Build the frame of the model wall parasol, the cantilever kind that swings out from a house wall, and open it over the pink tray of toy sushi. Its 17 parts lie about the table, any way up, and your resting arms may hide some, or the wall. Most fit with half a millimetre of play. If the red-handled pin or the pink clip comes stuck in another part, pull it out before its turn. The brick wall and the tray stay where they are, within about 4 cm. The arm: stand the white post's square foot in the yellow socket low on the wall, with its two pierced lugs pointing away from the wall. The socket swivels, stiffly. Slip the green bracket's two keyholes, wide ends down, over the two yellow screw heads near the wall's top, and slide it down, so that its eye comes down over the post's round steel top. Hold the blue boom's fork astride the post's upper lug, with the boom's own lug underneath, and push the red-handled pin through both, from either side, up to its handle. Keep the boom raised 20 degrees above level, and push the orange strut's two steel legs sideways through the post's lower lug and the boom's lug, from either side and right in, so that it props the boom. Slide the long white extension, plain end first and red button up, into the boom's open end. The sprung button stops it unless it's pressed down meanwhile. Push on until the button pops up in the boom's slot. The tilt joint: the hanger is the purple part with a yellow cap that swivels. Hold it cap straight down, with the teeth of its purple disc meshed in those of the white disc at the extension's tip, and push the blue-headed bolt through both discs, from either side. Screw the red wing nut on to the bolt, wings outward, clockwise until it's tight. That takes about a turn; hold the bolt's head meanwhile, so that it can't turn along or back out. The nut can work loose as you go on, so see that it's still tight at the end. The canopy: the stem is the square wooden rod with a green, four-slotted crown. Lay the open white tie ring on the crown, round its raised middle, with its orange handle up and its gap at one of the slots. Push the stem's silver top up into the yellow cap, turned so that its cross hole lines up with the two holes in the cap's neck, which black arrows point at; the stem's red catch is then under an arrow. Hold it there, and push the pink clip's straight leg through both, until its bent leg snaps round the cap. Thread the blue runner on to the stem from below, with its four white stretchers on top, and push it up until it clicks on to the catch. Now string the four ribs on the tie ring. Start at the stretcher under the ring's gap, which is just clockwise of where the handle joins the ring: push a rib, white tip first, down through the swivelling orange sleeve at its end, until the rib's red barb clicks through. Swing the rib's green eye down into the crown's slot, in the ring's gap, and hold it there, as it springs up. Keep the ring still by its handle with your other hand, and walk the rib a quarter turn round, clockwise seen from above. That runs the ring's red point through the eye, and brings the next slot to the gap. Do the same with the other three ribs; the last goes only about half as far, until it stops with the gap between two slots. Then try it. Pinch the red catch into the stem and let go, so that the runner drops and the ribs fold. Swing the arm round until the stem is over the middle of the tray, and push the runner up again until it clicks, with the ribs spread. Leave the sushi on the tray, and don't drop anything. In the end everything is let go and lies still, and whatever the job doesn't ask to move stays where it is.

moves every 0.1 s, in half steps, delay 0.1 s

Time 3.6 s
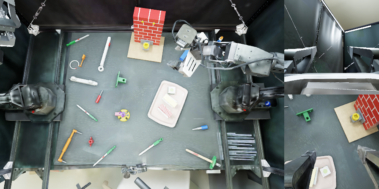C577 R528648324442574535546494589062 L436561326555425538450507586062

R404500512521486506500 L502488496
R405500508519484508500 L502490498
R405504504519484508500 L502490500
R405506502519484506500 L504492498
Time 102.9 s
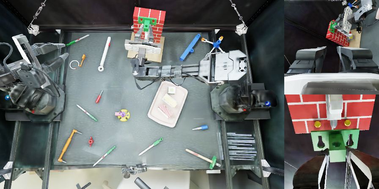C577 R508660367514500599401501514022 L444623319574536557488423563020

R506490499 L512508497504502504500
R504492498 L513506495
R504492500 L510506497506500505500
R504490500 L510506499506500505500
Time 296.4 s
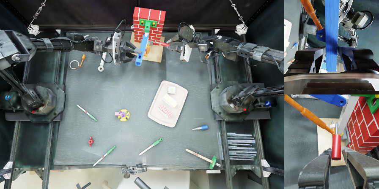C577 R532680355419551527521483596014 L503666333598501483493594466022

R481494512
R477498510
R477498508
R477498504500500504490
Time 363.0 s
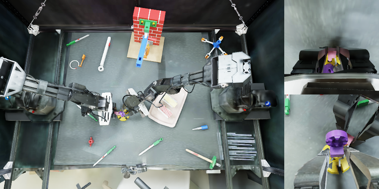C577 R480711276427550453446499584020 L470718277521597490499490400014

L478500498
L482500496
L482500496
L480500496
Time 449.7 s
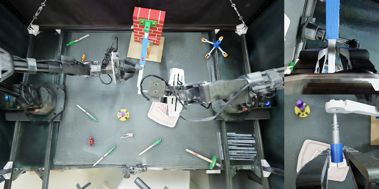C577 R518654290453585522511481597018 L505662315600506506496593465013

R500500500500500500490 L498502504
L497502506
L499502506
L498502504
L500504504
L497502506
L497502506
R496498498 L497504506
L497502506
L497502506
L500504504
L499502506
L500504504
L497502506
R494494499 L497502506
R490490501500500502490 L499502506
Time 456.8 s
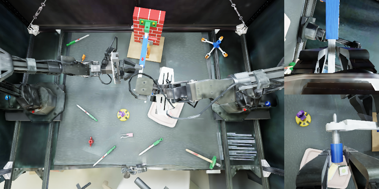C577 R509654291452585522513482597017 L504663315600506506496594465013

R484496502 L502502504
R484496502 L501498506
R483496504 L501500506
R483494504 L501502506
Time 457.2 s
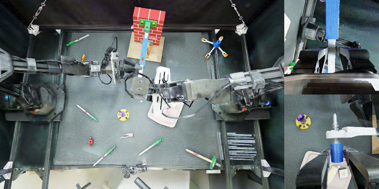C577 R506654291452585522513482597017 L504663315600506506496594465013

R485496504 L502500504
R490496503 L501500506
R496494502 L502500504
R500500500 L501502506
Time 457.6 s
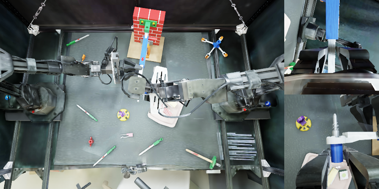C577 R504654291453585522513482598017 L504663315600506506496594465013

L501502506
L501500506
L501502506
L501502506498500502521
L501500506498498500521
L502498504500500500516
R504502500 L503490492
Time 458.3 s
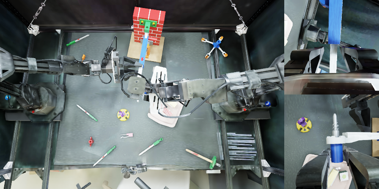C577 R504654291452585522512482598017 L504664317599508508495593463032

R506500501 L503490490
R504500500 L503490490
L503488490
L503490490
L503488490
R504498500 L503488488
L503490488
L503488490
L503488490
L503488490
L503488490
L503488490
L503488492
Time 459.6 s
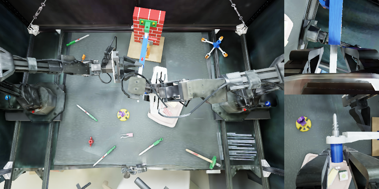C577 R504654291452585522512482598017 L504664317599508507495593464033

L503490492
L503490492
L503488490
L503488492
L503490492
L503488492
L503488492
L503488492
L505488492
L503490490
L503488492
L503488492
L503488492
L503488490
L503490494
L476494499500500498500
L449502503500498500500
L429506505500494500500
L425510508500490498500
L454524515503480494500
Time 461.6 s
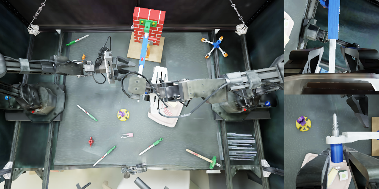C577 R504654291452585522512482598017 L495663316599507509497593464033

L485536527505470492500
L501552532508464499500
L505560529510462503500
L505552529508460503508
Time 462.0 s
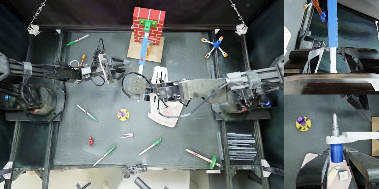C577 R504654291452585522512482598017 L494669323596501529508595470033

L505540525504458500508
L506520515500458496509
L507510507496458496505
L507506493491460493507
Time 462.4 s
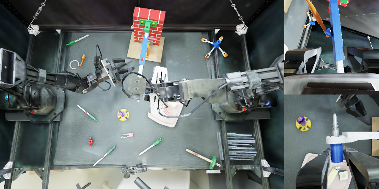C577 R504654291452585522512482598017 L495672327585499553517595474044

L504502482487462493505
L499502470483464492507
L494506459479466492505
L492508445473468491500
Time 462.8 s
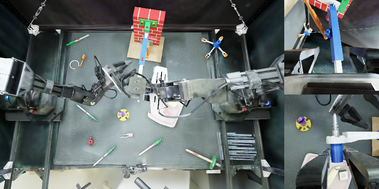C577 R504654291452585522512482598017 L495672323571501571530590469052

L488512438471470493500
L484518428468474495500
L480522421466476496500
L479526417466480498500
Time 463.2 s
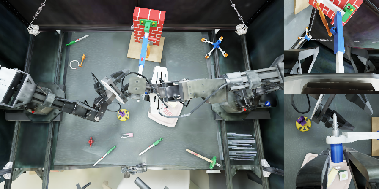C577 R504654291452585522512482598017 L493673312558512581541581458053

L475530417468484503500
L479526433475490503500
L477526435477490506500
L475532433477490508500
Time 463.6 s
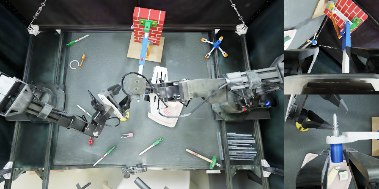C577 R504654291452585522512482598017 L489677301551526582545574449053

L473532429477492508500
L472532425477494510500
L468534426477494510500
L466536426477494510500
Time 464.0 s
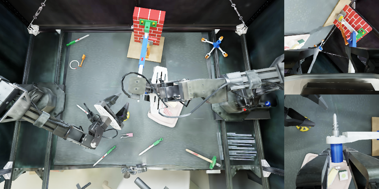C577 R504654291452585522512482598017 L483682288544541580545566441053

L465536430479496512500
L471534437481496510500
L473530447485498510500
L478526457487498507500
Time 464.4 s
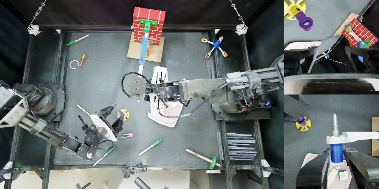C577 R504654291452585522512482598017 L478688277539553575544561434053

L485518468491500505500
L494522483
L499524494
L502524498
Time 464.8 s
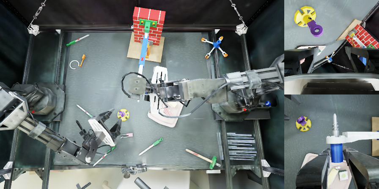C577 R504654291452585522512482598017 L477691274537557573544559432053

L500524500
L500524502
L497524506500500502500
L497524508
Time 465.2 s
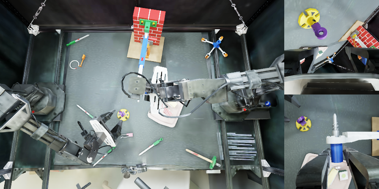C577 R504654291452585522512482598017 L477694273537558573544558432053

L497520506
L495516508
L495512508
L497508510
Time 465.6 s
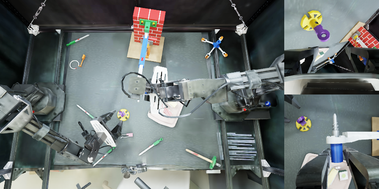C577 R504654291452585522512482598017 L477695273537558572543558431053

L497508508
L497508508
L497508508
L497508508
L497508508
L497508508
L497508510
L497506506
L498502504
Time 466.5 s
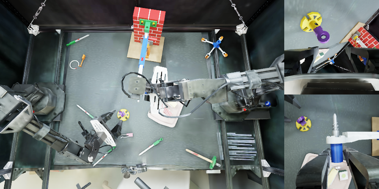C577 R504654291452585522512482598017 L477696274537558573543559432053

L500502502
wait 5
L500506502
L502510504
L503514506
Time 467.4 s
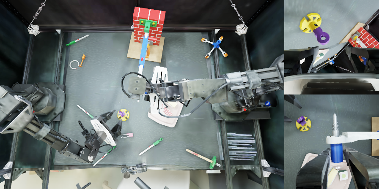C577 R504654291452585522512482598017 L477697274537558573543559432053

L504510504
L502512504
L500512502502502500500
L502514502
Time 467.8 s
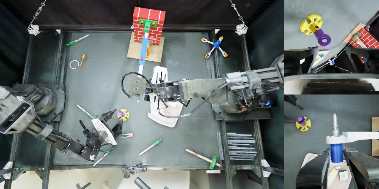C577 R504654291452585522512482598017 L477699275537558573543559432053

L502516504
L502516504
L502516504
L502516504
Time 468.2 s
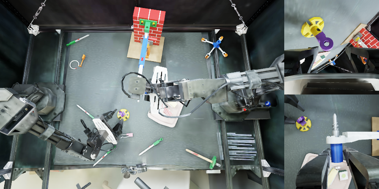C577 R504654291452585522512482598017 L477702276537557573542560432053

L502516504
L502514502
L502514504
L502516504
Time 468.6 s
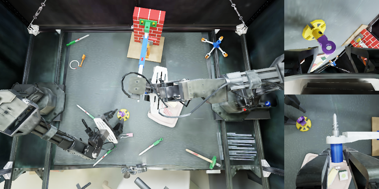C577 R504654291452585522512482598017 L478705276537557573542560432053

L500514504
L500510502
L500504500
L500500502500500502460
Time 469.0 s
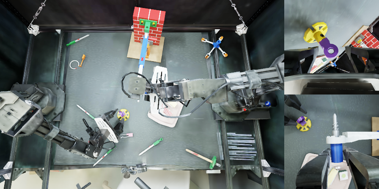C577 R504654291452585522512482598017 L478707277537557573542560432053

L500500500500500502460
L500498498500500500460
L498502500500500502471
L500502496498500500471
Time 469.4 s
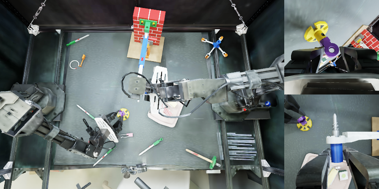C577 R504654291452585522512482598017 L478706277537557574542560432030

L498502500500500502471
hold
hold
L498502498
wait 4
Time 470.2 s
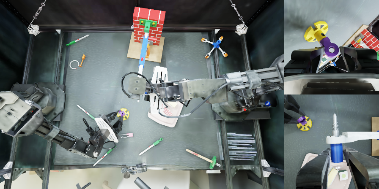C577 R504654291452585522512482598017 L478706277537557574542560432029

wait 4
L500480500
L502458504
L504428502496502500490
L508402503494504499490
L515398512488514503490
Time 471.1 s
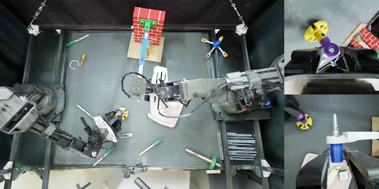C577 R504654291452585522512482598017 L478698278537559572538562431029

L520404522481524506490
L521412530481530504490
L514420536484534502490
L511422533488536499490
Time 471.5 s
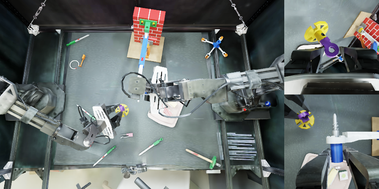C577 R504654291452585522512482598017 L481683282545567559521556420029

L509422531488538497490
L505422531495538493490
L503420530497538490490
L501420530501538486490
